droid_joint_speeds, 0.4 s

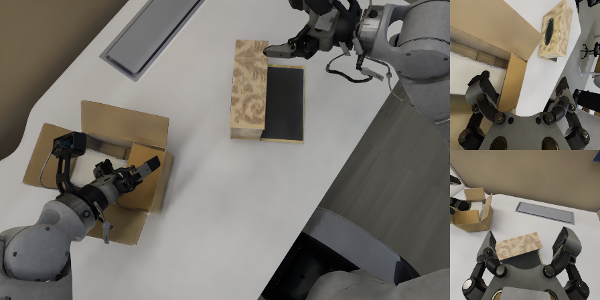R joints -94 -63 118 -127 -45 -18 50, 455 -345 309, 92 26 -30, 28 -96 2, 121. L joints -5 -72 30 -53 -44 -31 -39, 534 10 175, 4 -75 -66, -62 -54 57, 120. Camera 335 -21 771, 11 -17 -98, -81 -58 1

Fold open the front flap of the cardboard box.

[0.00, 0.00, 0.00, 0.00, 0.00, 0.00, 0.00, 0.00, -0.38, 0.31, 0.08, -1.30, 0.02, 1.32, 0.70, 0.00]
